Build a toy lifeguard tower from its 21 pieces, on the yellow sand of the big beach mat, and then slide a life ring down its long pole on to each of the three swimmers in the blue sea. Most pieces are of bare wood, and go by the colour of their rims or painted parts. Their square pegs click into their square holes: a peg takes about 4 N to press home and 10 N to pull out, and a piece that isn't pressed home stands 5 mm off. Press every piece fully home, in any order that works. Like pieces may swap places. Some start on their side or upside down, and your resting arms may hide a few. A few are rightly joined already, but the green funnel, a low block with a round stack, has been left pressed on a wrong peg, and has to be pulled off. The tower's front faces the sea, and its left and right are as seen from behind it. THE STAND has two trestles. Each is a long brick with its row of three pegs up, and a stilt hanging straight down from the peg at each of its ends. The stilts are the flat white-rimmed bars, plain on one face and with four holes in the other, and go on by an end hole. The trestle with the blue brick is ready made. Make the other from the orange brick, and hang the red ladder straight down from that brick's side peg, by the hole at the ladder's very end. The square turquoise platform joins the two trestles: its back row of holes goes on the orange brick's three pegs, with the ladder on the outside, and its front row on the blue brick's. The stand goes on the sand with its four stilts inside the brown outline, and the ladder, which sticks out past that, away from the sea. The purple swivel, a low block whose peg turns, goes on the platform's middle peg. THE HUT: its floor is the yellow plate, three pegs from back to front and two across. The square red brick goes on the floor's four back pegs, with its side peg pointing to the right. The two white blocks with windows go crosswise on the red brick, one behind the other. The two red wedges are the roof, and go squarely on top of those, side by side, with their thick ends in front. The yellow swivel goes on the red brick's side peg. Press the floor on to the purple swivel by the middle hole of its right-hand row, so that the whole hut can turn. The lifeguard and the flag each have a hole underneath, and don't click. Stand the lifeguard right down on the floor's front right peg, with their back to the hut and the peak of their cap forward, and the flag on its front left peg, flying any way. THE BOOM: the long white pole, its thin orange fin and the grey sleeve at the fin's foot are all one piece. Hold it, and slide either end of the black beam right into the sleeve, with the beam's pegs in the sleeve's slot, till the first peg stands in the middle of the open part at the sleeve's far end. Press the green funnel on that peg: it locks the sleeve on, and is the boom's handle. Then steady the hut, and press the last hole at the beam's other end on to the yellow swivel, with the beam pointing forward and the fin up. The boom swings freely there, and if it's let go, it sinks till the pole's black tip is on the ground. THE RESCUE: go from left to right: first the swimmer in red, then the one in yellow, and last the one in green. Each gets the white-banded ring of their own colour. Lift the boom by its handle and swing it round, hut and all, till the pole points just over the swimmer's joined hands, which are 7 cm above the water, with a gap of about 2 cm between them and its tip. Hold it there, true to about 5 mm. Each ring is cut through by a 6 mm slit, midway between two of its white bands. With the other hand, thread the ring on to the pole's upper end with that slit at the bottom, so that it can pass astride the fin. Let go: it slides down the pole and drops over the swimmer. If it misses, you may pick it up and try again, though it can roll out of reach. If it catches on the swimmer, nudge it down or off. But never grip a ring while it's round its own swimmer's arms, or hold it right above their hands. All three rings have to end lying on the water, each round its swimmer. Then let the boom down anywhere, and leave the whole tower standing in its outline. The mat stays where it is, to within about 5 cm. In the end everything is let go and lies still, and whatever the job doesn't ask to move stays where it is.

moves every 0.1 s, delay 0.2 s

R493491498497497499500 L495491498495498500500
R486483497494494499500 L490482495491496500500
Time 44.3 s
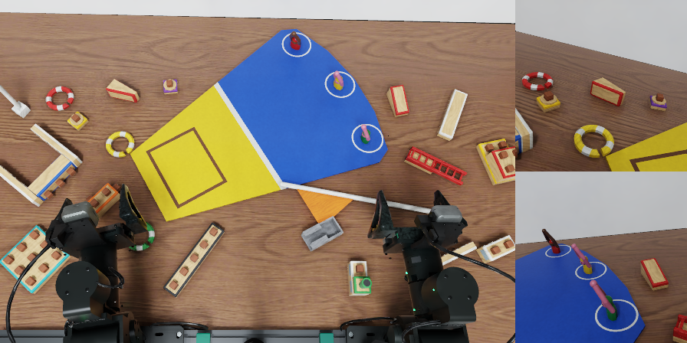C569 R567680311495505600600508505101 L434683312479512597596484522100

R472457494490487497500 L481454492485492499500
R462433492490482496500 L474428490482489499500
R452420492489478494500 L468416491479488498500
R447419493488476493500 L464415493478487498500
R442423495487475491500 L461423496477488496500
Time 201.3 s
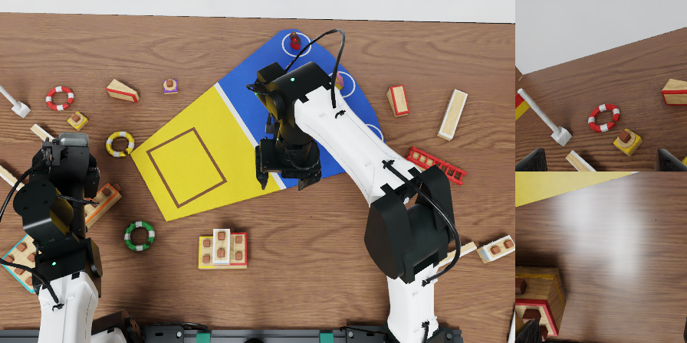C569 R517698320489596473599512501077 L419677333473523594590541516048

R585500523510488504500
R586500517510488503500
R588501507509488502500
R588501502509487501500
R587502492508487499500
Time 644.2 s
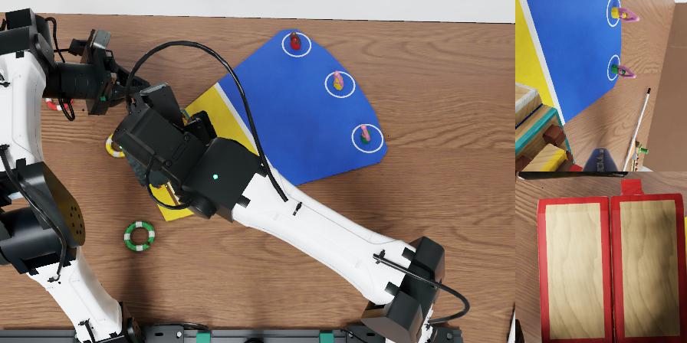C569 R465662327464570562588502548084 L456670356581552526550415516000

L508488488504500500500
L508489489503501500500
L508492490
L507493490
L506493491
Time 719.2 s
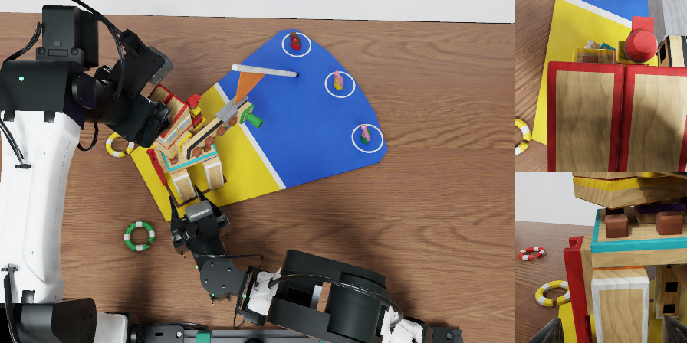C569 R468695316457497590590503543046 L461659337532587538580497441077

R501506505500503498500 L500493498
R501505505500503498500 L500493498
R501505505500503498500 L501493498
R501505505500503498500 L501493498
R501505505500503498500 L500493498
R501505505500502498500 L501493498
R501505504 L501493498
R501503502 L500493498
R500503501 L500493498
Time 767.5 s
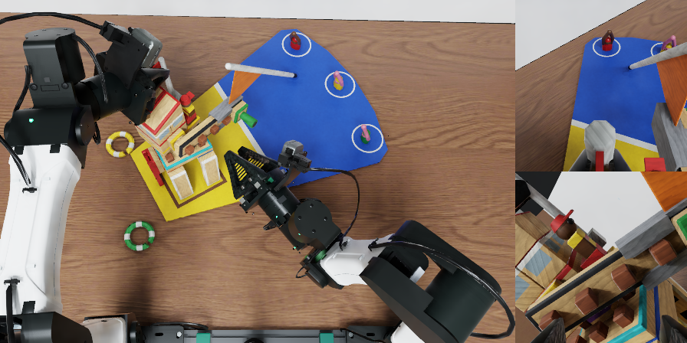C569 R491678329436489576548572550045 L466653352556549567576501436008

L500507497
L500506498
L500505498
L500505498
L501505498
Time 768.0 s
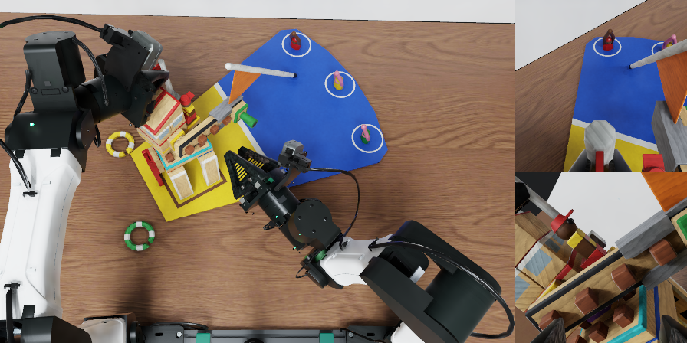C569 R491678329436489576548572550045 L466654352555549567577502436008

L500505499
L500505499
L500505499
L500505499
L500505499
L500505499
L500505499
L500504499
L500504499
L500504500
L500504500
L500504500
L500504500
L500503500499500501514
L500503500499500501513
L500500501500500500508
L499499501
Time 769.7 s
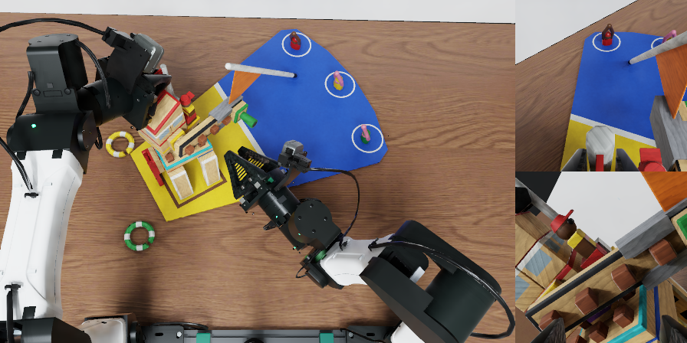C569 R491678329436489576548572550045 L466655351555550567577501436017

L498499501
L498499501
L498499501
L498499501
L494486498504499501500
L490473495507499501500
L488470488506499501500
L483468484506500501500
L484473485505501500500
L488479487504503500500
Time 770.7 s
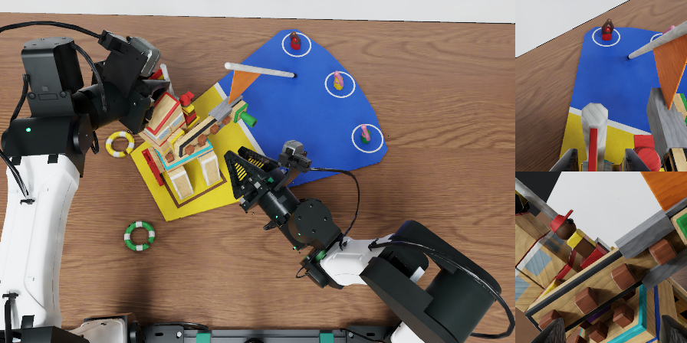C569 R491678329436489576548572550045 L464655348553552566578500437021

L495479492506504500500
L499476496508504500500
L501475499508504500500
L501475499508503500500
L501475500508503500500
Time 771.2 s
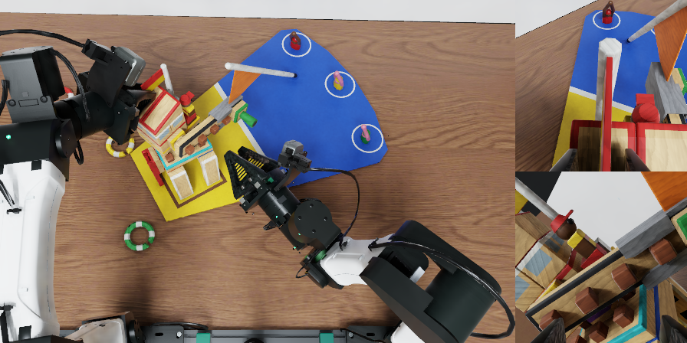C569 R491678329436489576548572550045 L460656344553556564578497438021

L500475501508503500500
L500474501508503500500
L500474501508502500500
L500474502509502500500
L500475502508502499500
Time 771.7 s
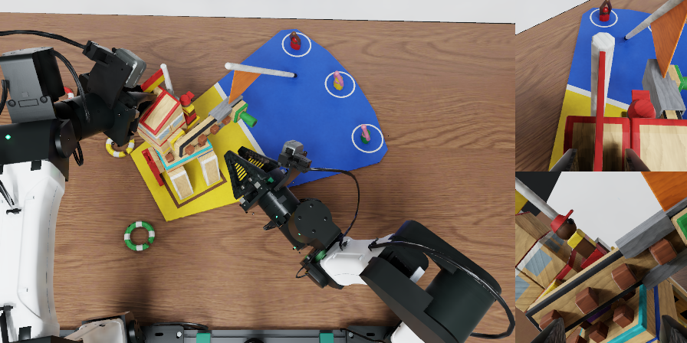C569 R491678329436489576548572550045 L460656343553556563578497437021

L500475502508502499500
L500475502508502499500
L500475502508502500500
L500475502508502500500
L500475502508502500500
L500475502508502500500
L500475502508502500500
L500479501507502499500
L500486500505501499500
L501492500503501500500
L500494501
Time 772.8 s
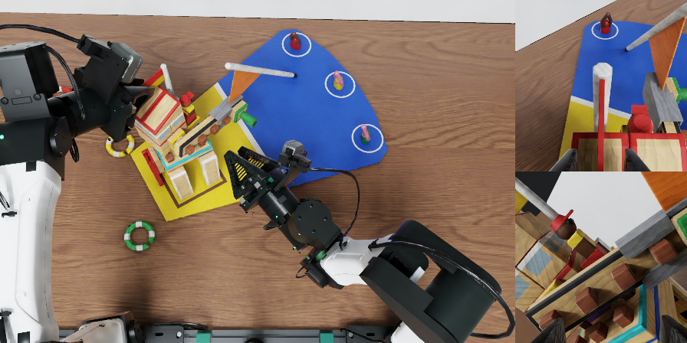C569 R491678329436489576548572550045 L460651344554553565577499436021

L500495501
L500495501
L500496501
L500496501
L500496501
L500496501
L500496500
L500497500
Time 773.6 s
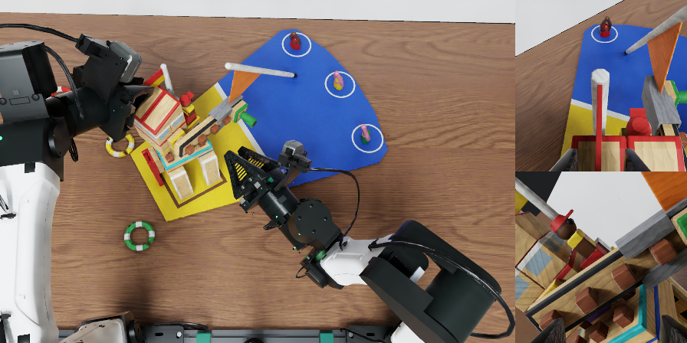C569 R491678329436489576548572550045 L460650344555552566577500436021

hold
hold
R506507501494500503513
R513514502488500505513
R524517505477501515507
R532515509469502524500
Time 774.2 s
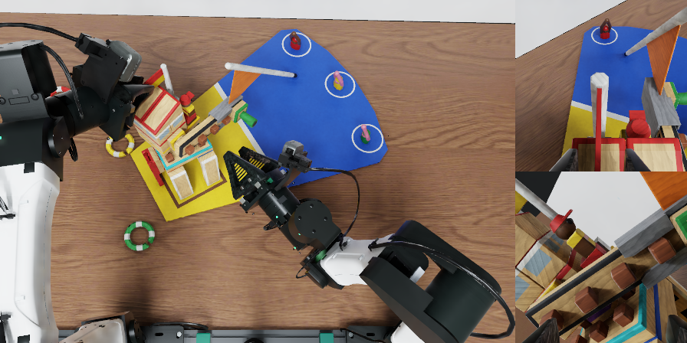C569 R491678329436490576547574548054 L460650344555551566577501436021

R535509510465504533500
R534505510464504538500
R520505514469503533500
R508505518475502527500
R497494516487500519500
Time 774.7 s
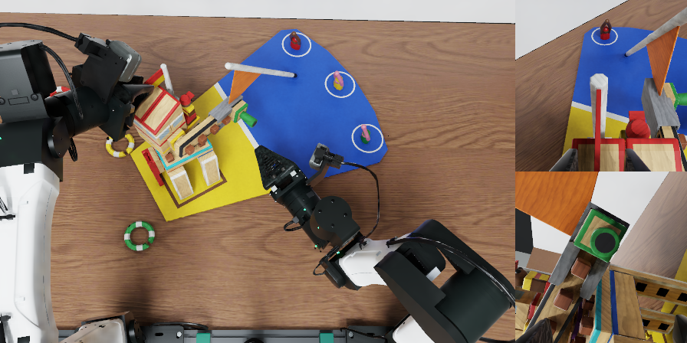C569 R504685333443501582522597513057 L460650344555551566577501436021

R491484516496499513500
R492484511500499508500
R496490508500500504500
R498495506
R498495505
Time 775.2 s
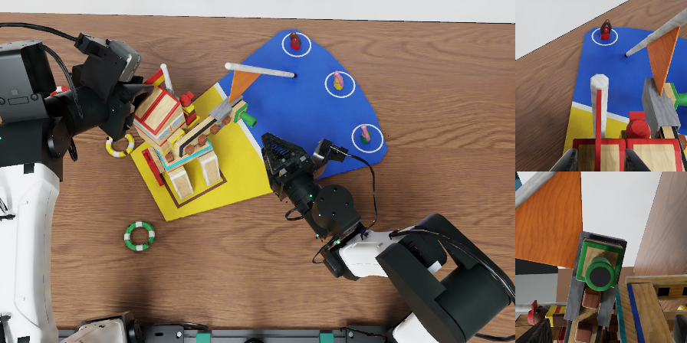C569 R505684337444501583501600500057 L460650344555551566577501436021

R498494505
R498493505
R498493505
R498493505
R498493505
R498493505
R499494504
R500497503
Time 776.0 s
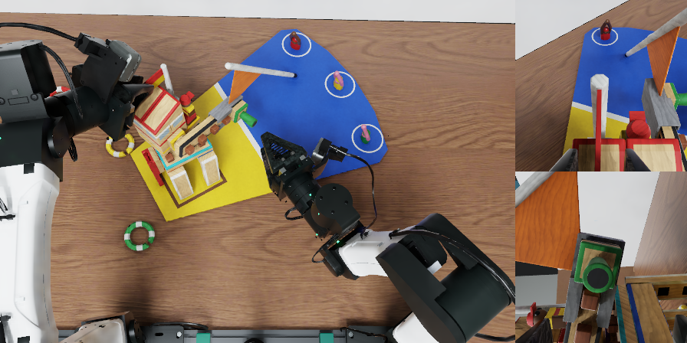C569 R504684337444502583501600499057 L460650344555551566577501436021

R501498502
hold
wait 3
R498500503
R496501506
R491502510
